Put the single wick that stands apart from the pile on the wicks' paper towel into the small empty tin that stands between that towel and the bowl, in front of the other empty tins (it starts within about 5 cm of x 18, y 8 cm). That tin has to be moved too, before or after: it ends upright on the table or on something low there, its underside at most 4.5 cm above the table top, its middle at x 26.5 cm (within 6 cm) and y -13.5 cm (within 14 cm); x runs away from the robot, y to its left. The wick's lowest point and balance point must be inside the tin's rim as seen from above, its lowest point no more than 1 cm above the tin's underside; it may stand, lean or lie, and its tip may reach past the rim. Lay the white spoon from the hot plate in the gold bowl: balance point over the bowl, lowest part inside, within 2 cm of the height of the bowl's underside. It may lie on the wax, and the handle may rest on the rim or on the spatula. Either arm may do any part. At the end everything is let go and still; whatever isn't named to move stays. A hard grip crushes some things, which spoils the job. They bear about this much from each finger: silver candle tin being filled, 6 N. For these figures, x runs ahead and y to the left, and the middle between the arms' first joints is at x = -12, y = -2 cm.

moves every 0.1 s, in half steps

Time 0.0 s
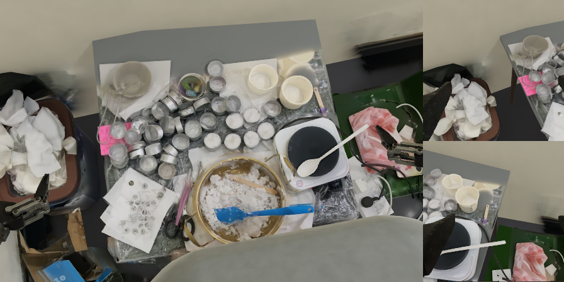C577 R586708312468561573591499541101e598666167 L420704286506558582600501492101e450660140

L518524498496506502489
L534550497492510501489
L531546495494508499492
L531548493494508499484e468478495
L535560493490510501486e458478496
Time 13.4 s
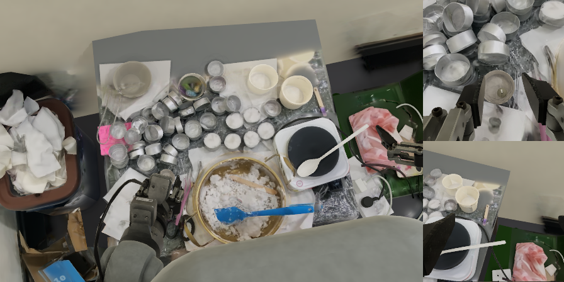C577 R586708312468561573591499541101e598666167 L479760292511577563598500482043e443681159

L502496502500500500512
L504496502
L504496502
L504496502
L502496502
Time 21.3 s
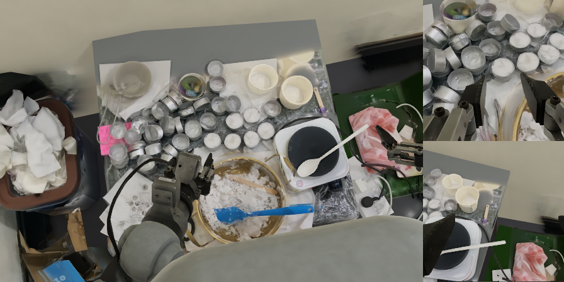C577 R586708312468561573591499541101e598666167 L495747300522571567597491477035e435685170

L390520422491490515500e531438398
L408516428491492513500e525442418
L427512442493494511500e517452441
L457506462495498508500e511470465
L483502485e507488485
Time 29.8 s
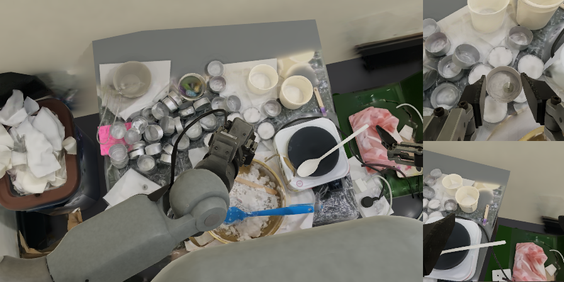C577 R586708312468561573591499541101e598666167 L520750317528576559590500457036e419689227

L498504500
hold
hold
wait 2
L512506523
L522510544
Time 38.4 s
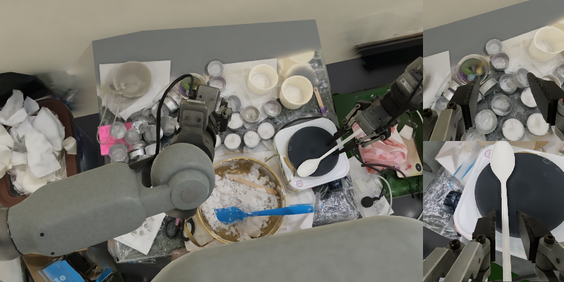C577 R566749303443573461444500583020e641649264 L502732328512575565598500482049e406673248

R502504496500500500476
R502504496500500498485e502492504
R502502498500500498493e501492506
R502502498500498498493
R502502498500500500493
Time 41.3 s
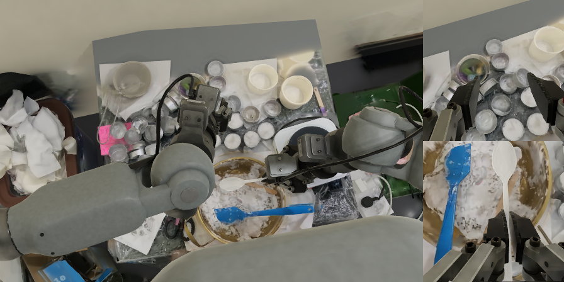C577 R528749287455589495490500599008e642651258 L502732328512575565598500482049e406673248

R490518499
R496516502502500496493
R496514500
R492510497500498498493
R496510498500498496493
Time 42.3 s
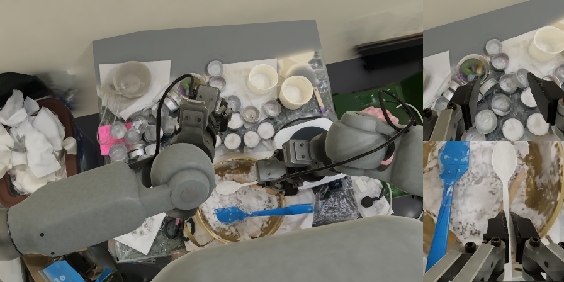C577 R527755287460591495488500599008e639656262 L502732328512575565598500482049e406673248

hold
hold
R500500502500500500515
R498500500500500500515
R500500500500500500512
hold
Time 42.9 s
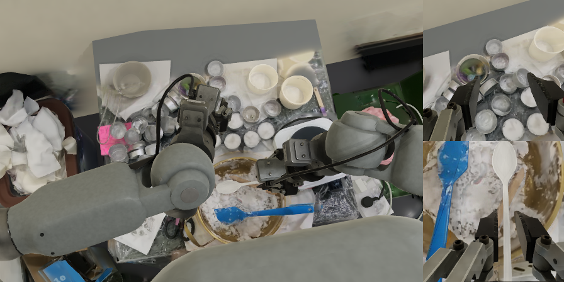C577 R527755287460591495488500599021e639655262 L502732328512575565598500482049e406673248

hold
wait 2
R510472501
R520444502
R535424513501502506507
R543418516501504510507
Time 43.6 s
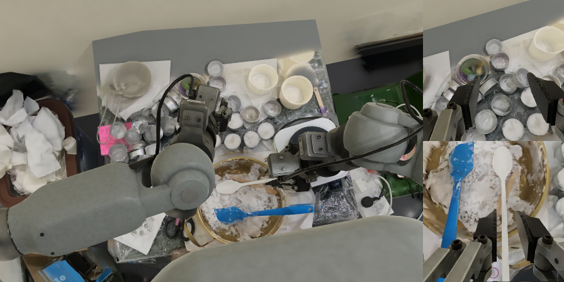C577 R531746287458590495489500599023e643648260 L502732328512575565598500482049e406673248

R560426521501506514515
R563430519498506520511
R568444522499508516515
R562454523499508512510
R535476511499504506506
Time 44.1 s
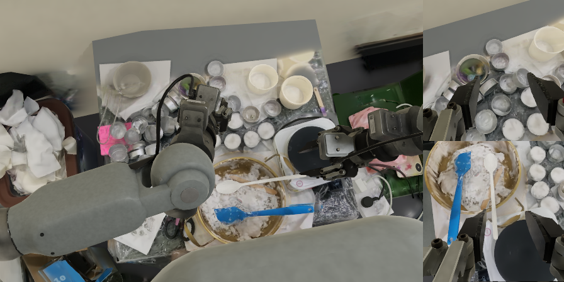C577 R546728293444583497495500600044e652621250 L502732328512575565598500482049e406673248

R516496505
hold
hold
hold
hold
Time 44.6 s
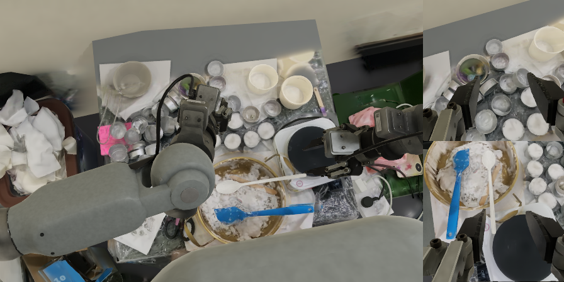C577 R547728293444583497495500600044e652620249 L502732328512575565598500482049e406673248

hold
hold
hold
hold
hold
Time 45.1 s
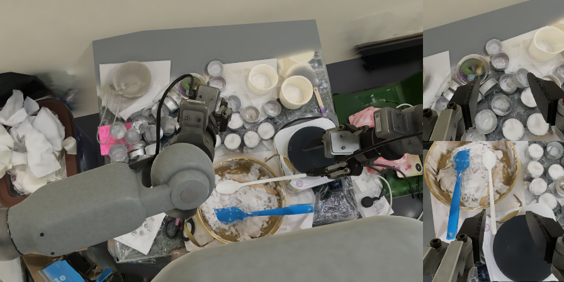C577 R547728293444583497495500600044e652620249 L502732328512575565598500482049e406673248

hold
hold
hold
hold
hold
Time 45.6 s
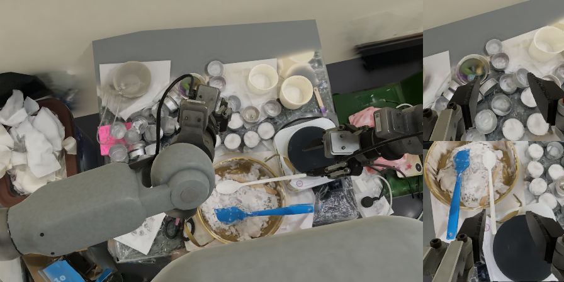C577 R547728293444583497495500600044e652620249 L502732328512575565598500482049e406673248

done
